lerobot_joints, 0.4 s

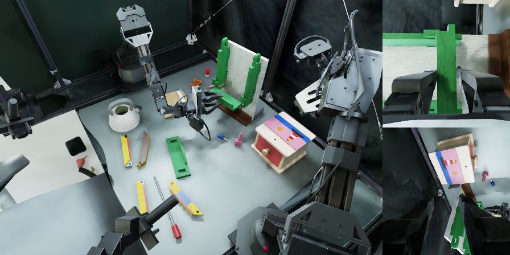R joints -55 -39 12 1 89 -40, 184 -338 357, 37 27 -89, -91 29 -29, 31. L joints -6 33 18 99 81 -52, 166 4 136, 95 -32 -1, -2 -1 -100, 25. Camera -311 -529 794, 35 55 -76, 84 -55 -1
{"right_j1.pos": -55.4, "right_j2.pos": -38.7, "right_j3.pos": 11.7, "right_j4.pos": 0.9, "right_j5.pos": 88.6, "right_j6.pos": -40.0, "right_grip.pos": 51, "left_j1.pos": -5.6, "left_j2.pos": 32.8, "left_j3.pos": 18.2, "left_j4.pos": 98.9, "left_j5.pos": 80.8, "left_j6.pos": -52.1, "left_grip.pos": 41}

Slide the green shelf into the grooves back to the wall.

{"right_j1.pos": -55.5, "right_j2.pos": -37.9, "right_j3.pos": 11.4, "right_j4.pos": 0.7, "right_j5.pos": 88.6, "right_j6.pos": -39.5, "right_grip.pos": 52, "left_j1.pos": -5.3, "left_j2.pos": 33.8, "left_j3.pos": 17.6, "left_j4.pos": 99.0, "left_j5.pos": 80.7, "left_j6.pos": -52.3, "left_grip.pos": 0}
